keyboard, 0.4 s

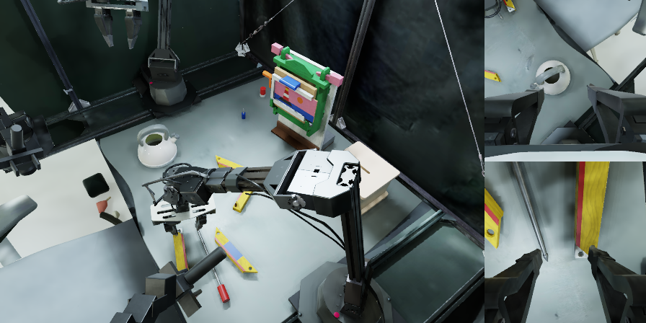R -151 750 411, -8 99 7, -97 -6 -24, 47. L -322 432 782, -9 88 -47, -98 1 20, 48. Camera 794, -1 76 65, 100 1 0

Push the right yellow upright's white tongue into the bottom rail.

R> a4 s18 k2 l2 L> x1
